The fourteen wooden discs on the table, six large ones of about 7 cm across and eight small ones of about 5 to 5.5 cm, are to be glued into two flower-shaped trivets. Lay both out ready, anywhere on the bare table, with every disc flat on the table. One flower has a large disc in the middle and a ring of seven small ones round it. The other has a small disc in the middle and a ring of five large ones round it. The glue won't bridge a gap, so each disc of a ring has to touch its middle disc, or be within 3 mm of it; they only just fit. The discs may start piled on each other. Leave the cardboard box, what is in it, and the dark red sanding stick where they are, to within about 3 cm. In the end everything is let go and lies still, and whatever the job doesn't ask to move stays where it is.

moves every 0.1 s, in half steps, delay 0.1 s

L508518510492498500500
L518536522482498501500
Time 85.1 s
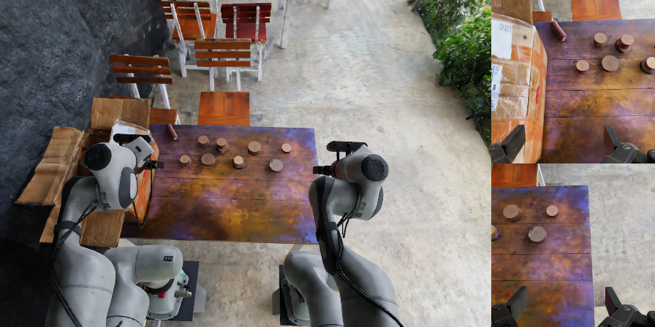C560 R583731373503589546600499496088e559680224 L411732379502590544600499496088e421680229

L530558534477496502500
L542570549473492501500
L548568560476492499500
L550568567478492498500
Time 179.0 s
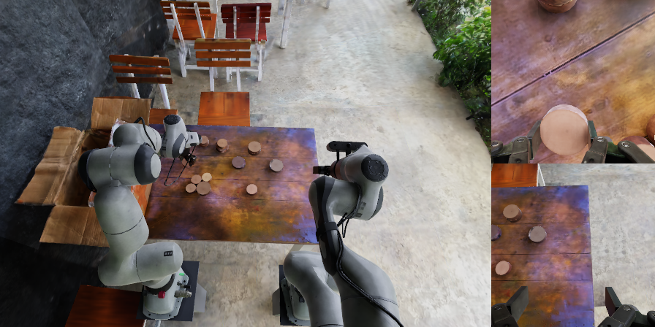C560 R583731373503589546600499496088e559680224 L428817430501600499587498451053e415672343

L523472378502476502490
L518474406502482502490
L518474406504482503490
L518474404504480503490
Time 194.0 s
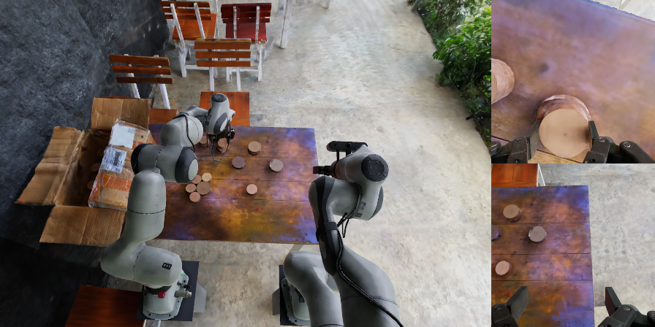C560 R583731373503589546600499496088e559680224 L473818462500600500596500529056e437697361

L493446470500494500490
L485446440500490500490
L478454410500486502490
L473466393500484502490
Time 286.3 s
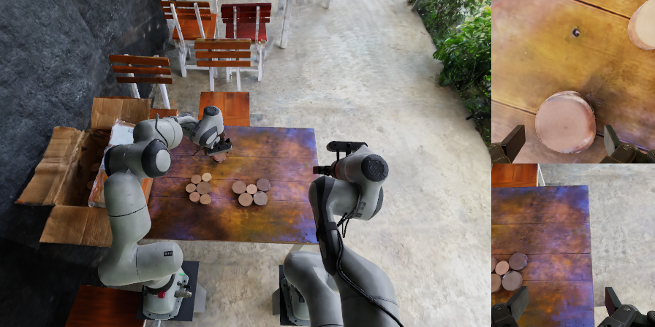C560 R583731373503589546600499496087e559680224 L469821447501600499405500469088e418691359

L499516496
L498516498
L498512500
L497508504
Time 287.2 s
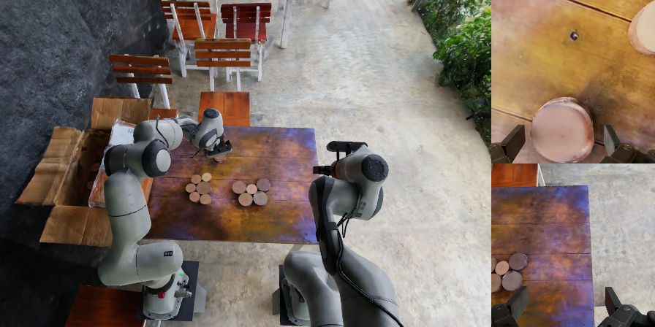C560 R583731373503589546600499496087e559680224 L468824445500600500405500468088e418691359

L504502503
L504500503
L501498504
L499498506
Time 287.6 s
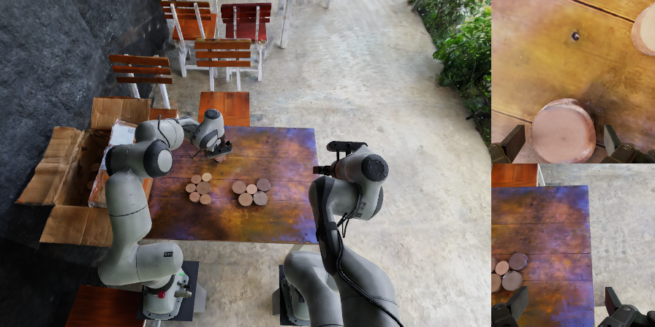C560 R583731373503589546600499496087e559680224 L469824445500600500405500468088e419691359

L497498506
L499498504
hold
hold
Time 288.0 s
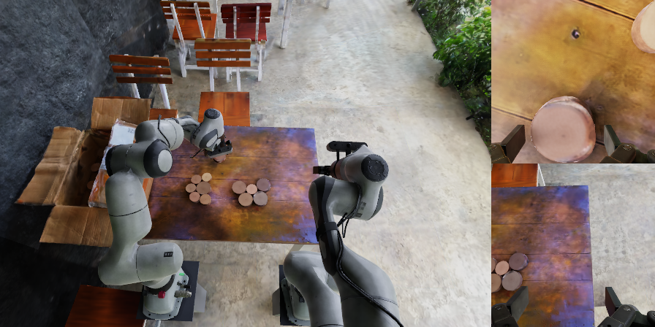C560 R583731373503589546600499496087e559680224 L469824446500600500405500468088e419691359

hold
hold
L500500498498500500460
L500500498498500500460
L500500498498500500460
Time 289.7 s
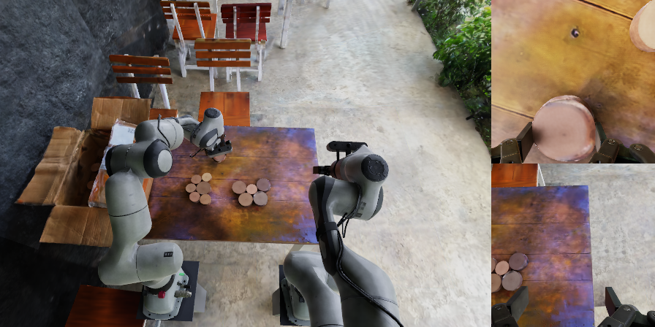C560 R583731373503589546600499496087e559680224 L469822446499600500405499468069e419690359

L546450464498506498490
L563464447498510498490
L567482435498510498490
L573492428498510498490
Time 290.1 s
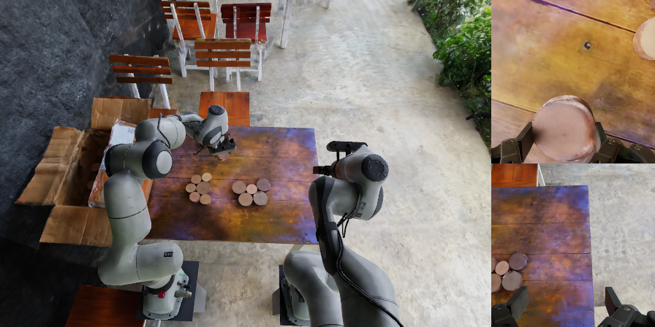C560 R583731373503589546600499496087e559680224 L475816444499600501404499472069e421687357

L575496427498508500490
L579496429500508498490
L557494448
L556494450502504498490
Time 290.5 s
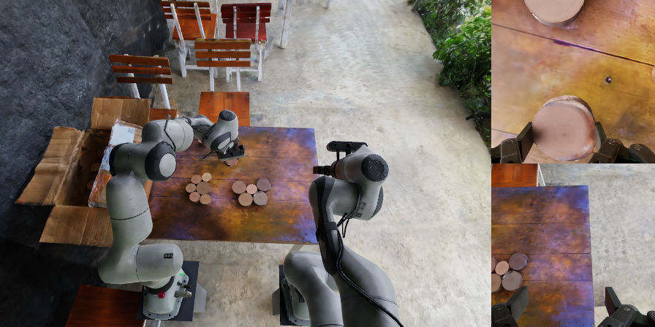C560 R583731373503589546600499496087e559680224 L487816434499600499403499477069e425685355

L558494452502506498490
L569494446503506496490
L555494456503504496490
L558494452505506497490
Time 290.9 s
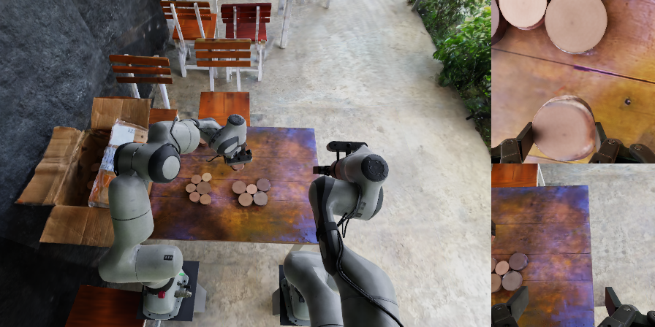C560 R583731373503589546600499496087e559680224 L497816427499600498402499481069e429684354

L558496452504506499490
L560496452504506499490
L544496463504504499490
L534506470504504499490
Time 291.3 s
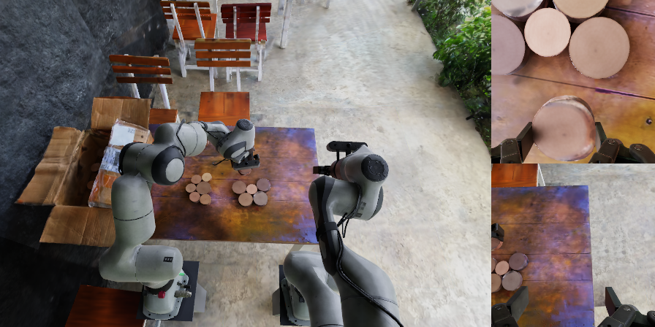C560 R583731373503589546600499496087e559680224 L505815421499600498401499485069e432684353

L523514476504504499490
L518522479
L515520485
L513524486
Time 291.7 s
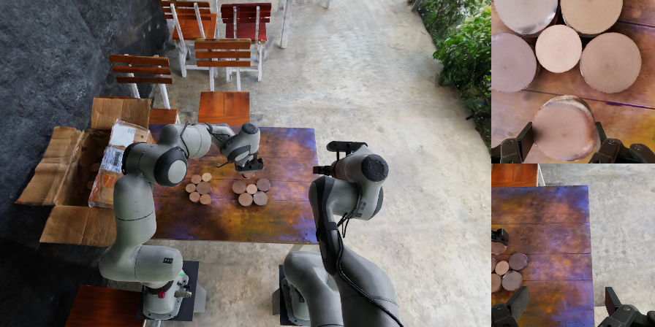C560 R583731373503589546600499496087e559680224 L508816418498600498401498487069e434684353

L510526488
L510528490505500497490
L510528490
L510526488
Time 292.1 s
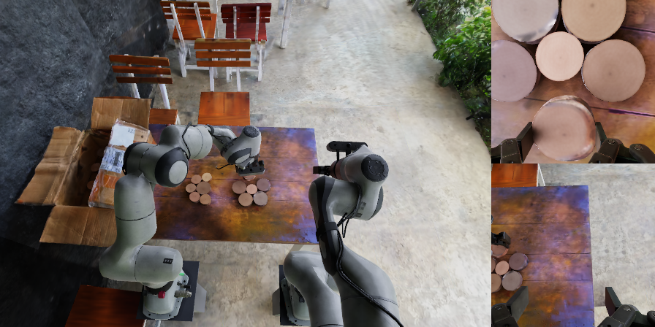C560 R583731373503589546600499496087e559680224 L509818415498600498401498487069e435684353

L511526486503498494490
L510524488503498494490
L507522493
L507518497
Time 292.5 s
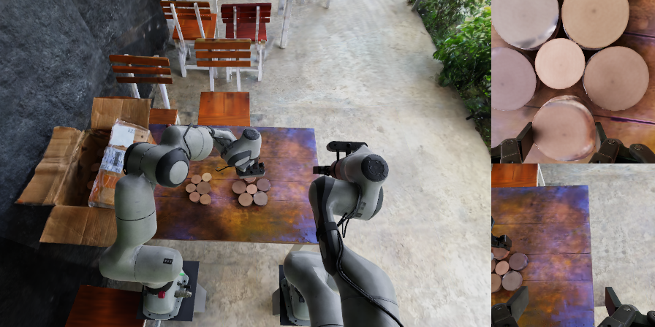C560 R583731373503589546600499496087e559680224 L509820413498600498401498487069e435684353

L508516500
L508514501
L508512500
L506510499
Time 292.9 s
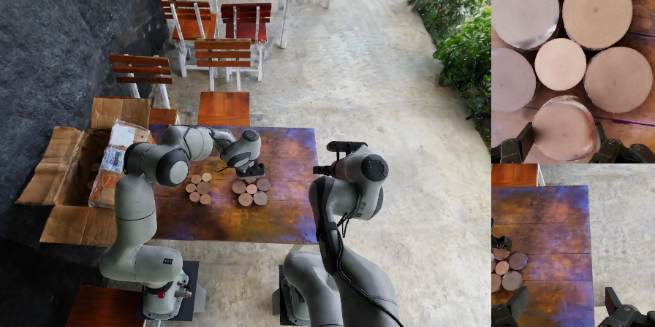C560 R583731373503589546600499496087e559680224 L510821413500600500401500487069e435684353

L504506499
hold
hold
hold
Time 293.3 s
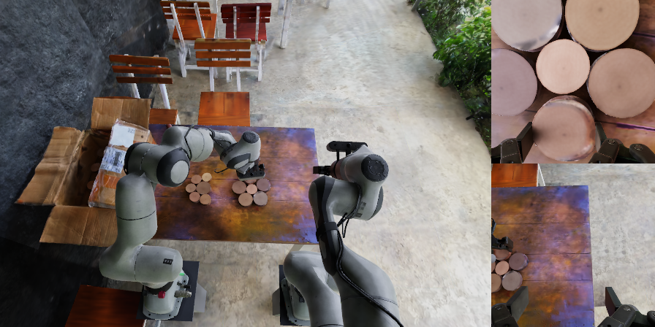C560 R583731373503589546600499496087e559680224 L510822413500600500401500487069e435684353

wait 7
L500500498
L501502494
L501502494
L501502494
L501502494
L499502496
L499502496
L499502496
L498500498
L498500498
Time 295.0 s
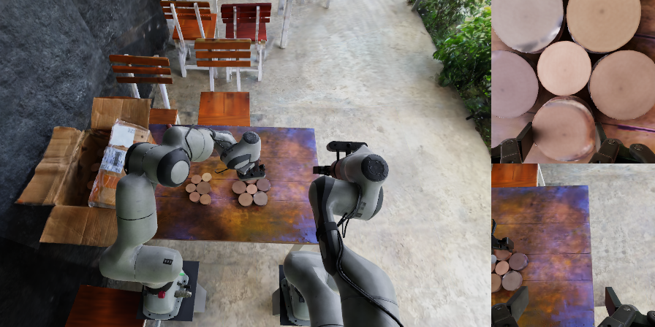C560 R583731373503589546600499496087e559680224 L511822412500600500401500487069e436684353

hold
hold
L498498500500500500520
L498498500502500500520
L498498500502500500520
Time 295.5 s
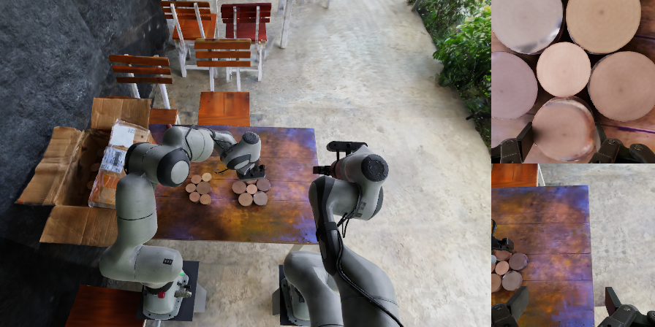C560 R583731373503589546600499496087e559680224 L511823412500600500401500487072e436684353

L498498500500500502512
hold
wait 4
L498496500
hold
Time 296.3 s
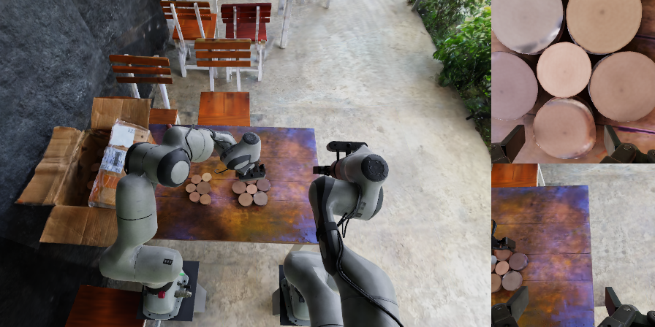C560 R583731373503589546600499496087e559680224 L511823412500600500401500487088e436684353

L498484502
L500472502
L495458505500492500500
L491446506498482498500
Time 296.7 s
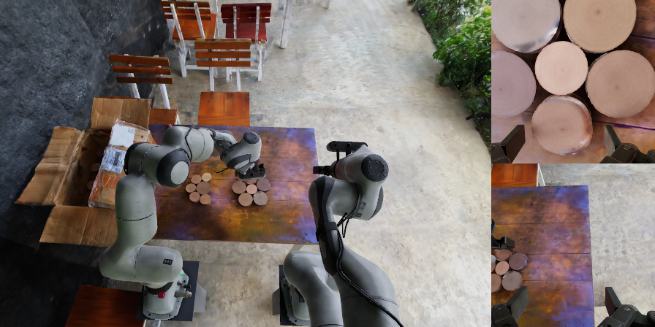C560 R583731373503589546600499496087e559680224 L510821413499600501401499487088e436683352

L479452512498468498500
L466462516498456498500
L453480522496450497500
L442494526497446495500
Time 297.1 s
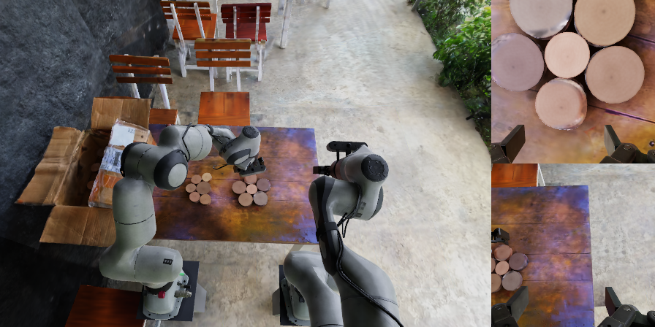C560 R583731373503589546600499496087e559680224 L507813417498600502405499469088e435679349

L438502527497446495500
L438504527497444495500
L442504528497444493500
L446502528497444493500
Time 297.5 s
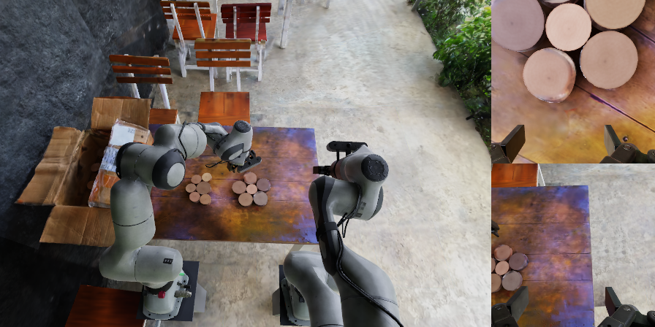C560 R583731373503589546600499496087e559680224 L498813422497600501416498446088e433678348

L447500531499446494500
L449500533499446494500
L451500535499444494500
L452502538499444494500
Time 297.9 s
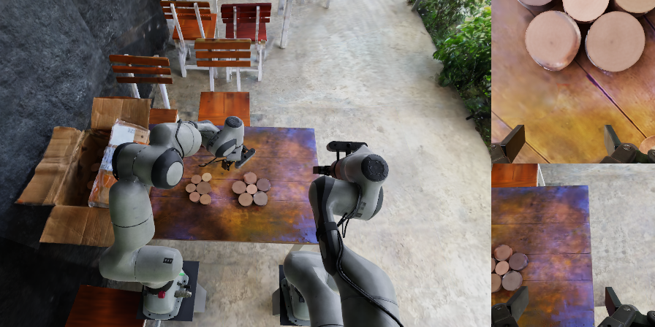C560 R583731373503589546600499496087e559680224 L488813428497600500436498423088e431677348

L452502540501444494500
L451504544501444494500
L453504544499444494500
L453506544500446492500
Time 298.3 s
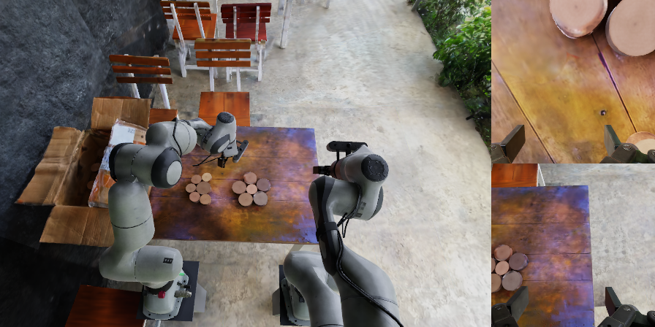C560 R583731373503589546600499496087e559680224 L480812432497600500457499410088e430677348

L453506544499446494500
L451508544499446494500
L451508544499444494500
L451510544499444494500
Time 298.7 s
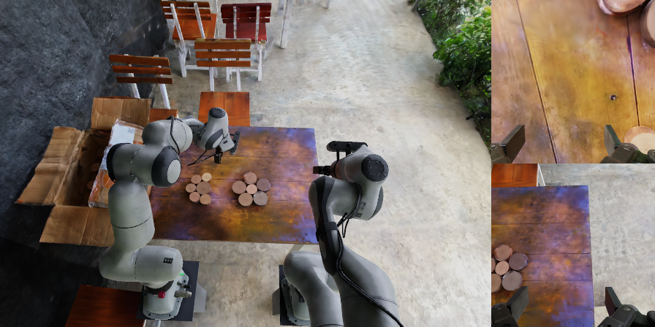C560 R583731373503589546600499496087e559680224 L470811439497600501487501401088e429677348

L451512544497444493500
L451514544497444495500
L453518544497446495500
L453522546497446495500
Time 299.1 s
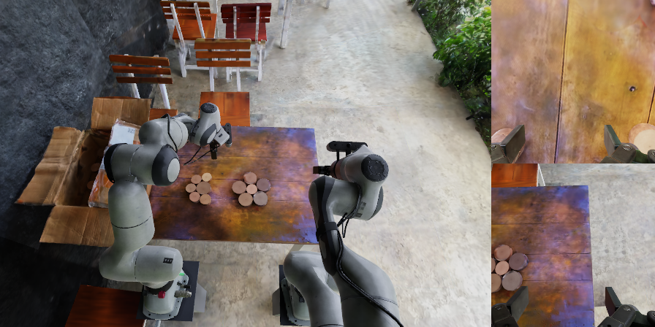C560 R583731373503589546600499496087e559680224 L462809444498600502512502401088e428678349

L455526546497446495500
L454530548495444495500
L454532550495444493500
L456534551495446493500
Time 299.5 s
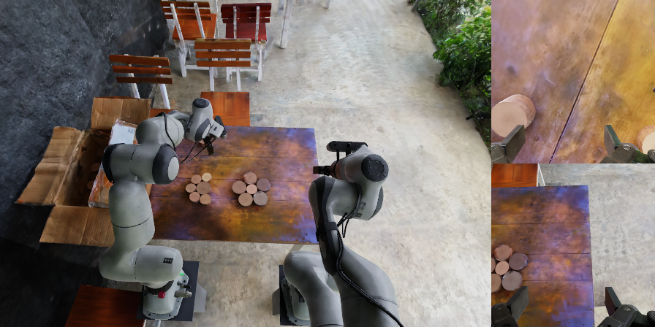C560 R583731373503589546600499496087e559680224 L453808450498600501543502410088e426679350

L458534549497448495500
L463536544497454495500
L470534539497462495500
L484534530497474495500
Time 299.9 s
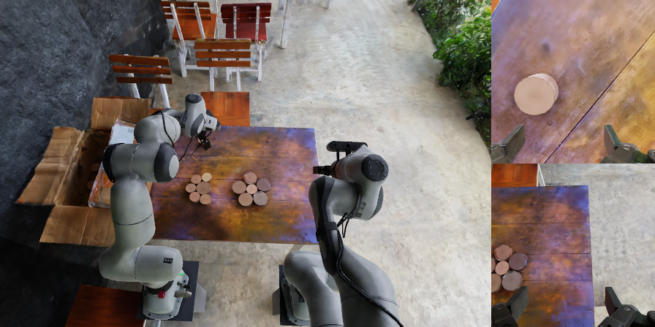C560 R583731373503589546600499496087e559680224 L446808455498600502561502421088e425681352

L489534524497478495500
L492534523495482495500
L492534521494482497500
L490534522496482497500
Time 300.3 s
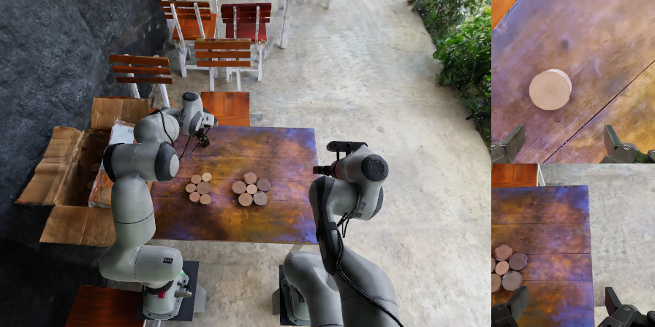C560 R583731373503589546600499496087e559680224 L443808458498600501570502429088e425682353

L490534522496482497500
L490536522497484495500
L490536519497486495500
L495536515497490495500
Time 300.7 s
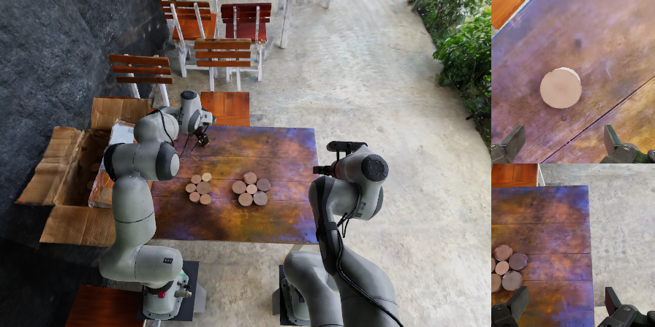C560 R583731373503589546600499496087e559680224 L440808460498600502576502435088e425683354

L500534512496494497500
L502534511496496497500
L504534511494498497500
L504532509
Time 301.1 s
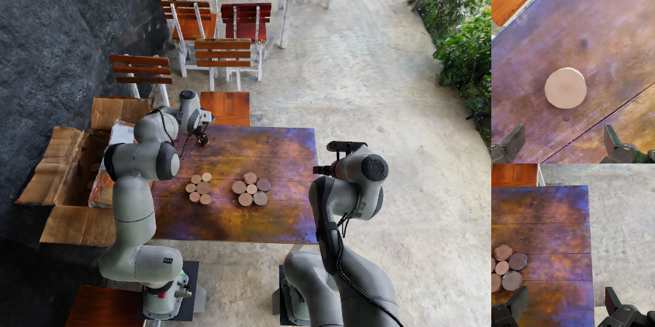C560 R583731373503589546600499496087e559680224 L440809460499600501577502437088e425684355

L502526509
L501514506
hold
L498492500
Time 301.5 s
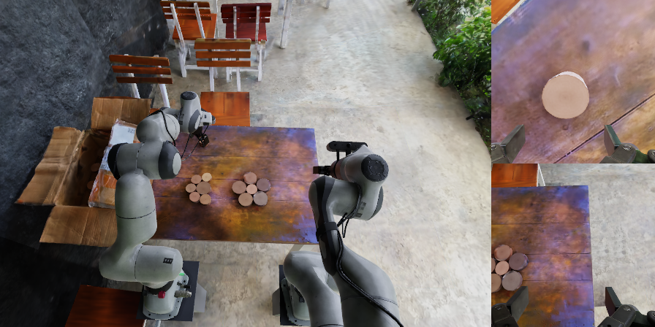C560 R583731373503589546600499496087e559680224 L440814462500600499578500438088e425688357

L499488496
L499490496
L499492494
L500494492
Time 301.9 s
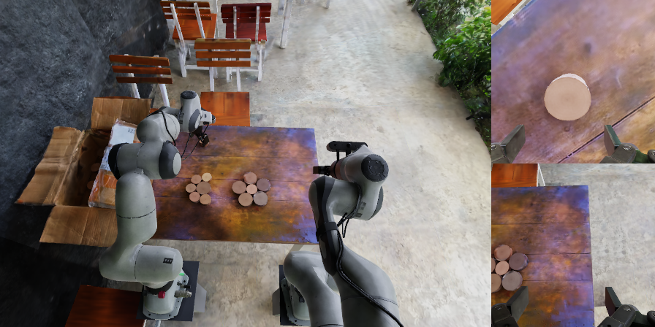C560 R583731373503589546600499496087e559680224 L440813462500600499578500438088e425689358

L500494492
L500494492
L498494491
L498496491
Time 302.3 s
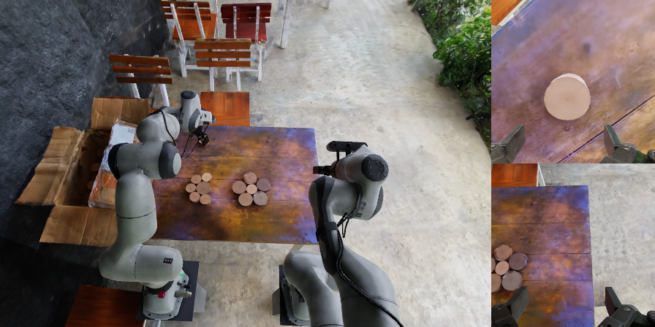C560 R583731373503589546600499496087e559680224 L441813462500600499578500437088e425688358

L498500491
L500502492
L499502496
hold
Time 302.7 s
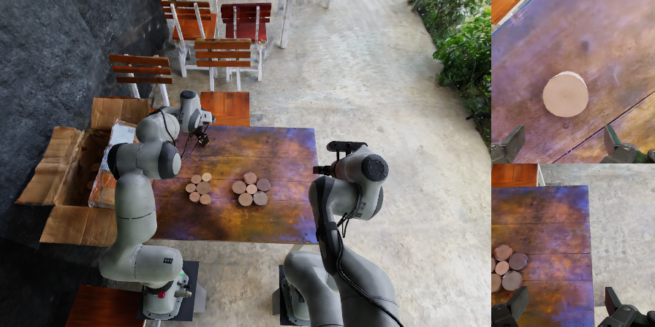C560 R583731373503589546600499496087e559680224 L440812461500600499578500437088e425688357

hold
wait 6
L510508514
L518512524
L521516528
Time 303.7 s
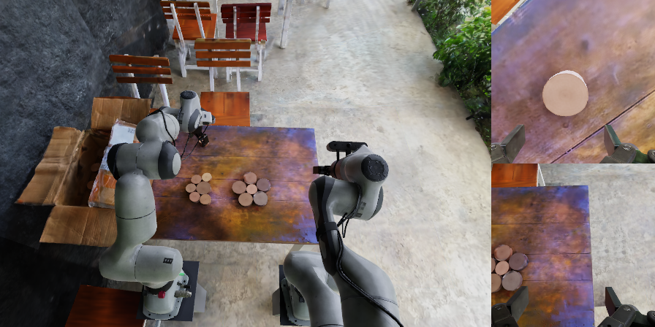C560 R583731373503589546600499496087e559680224 L440812461500600499578500437088e425687357

L524522533
L522528537
L520532536
L516534534
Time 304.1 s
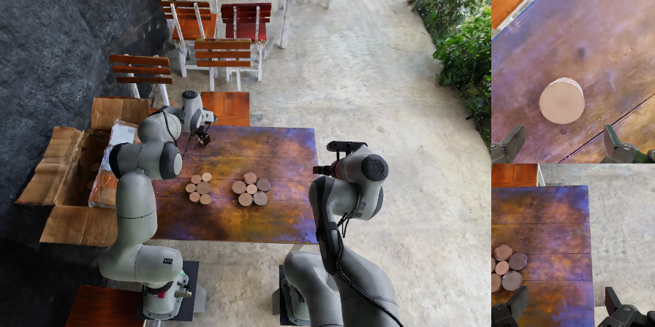C560 R583731373503589546600499496087e559680224 L443812463500600500577500436088e426689358

L512530531
L511530529
L511528529
L511528527
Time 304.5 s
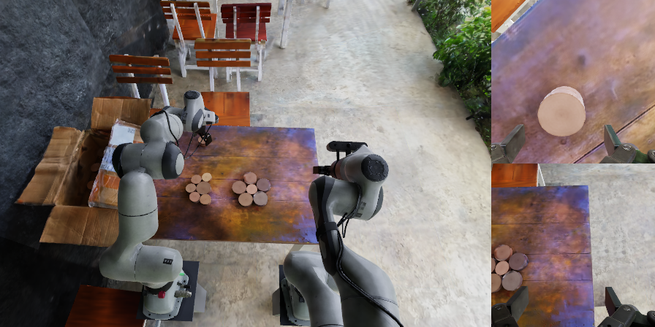C560 R583731373503589546600499496087e559680224 L444815465500600500577500436088e427691359

L508524524
L506522520
L505518517
L503516515
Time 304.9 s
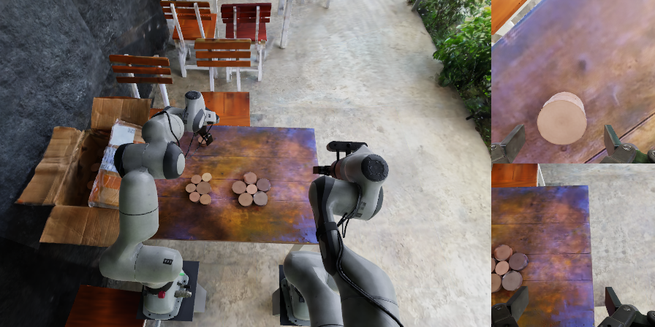C560 R583731373503589546600499496087e559680224 L445816466500600500576500435088e427693361

L503514515
L503514515
L503514515
L501508515
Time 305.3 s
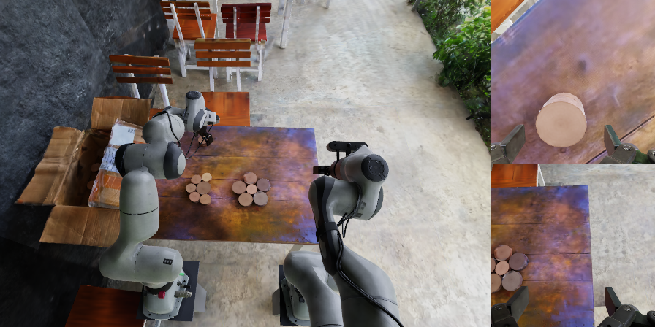C560 R583731373503589546600499496087e559680224 L446818466500600499577499436088e427694361

L500500512
L499494508
L497492504
L496492499
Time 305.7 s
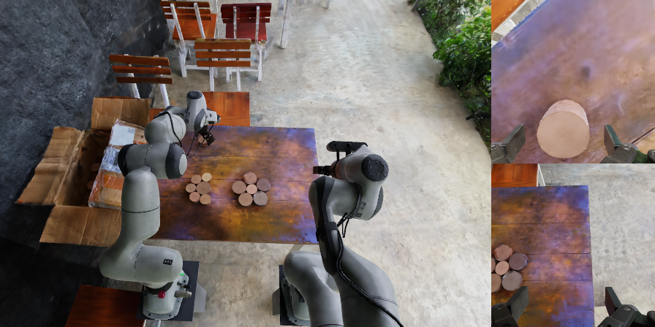C560 R583731373503589546600499496087e559680224 L446819468500600499578499437088e428697363

L496496497
L497498495
L497498493
L497498493
L497498493
L497498493
L497498493
L497498493
L499498494
L499498496
L499496496
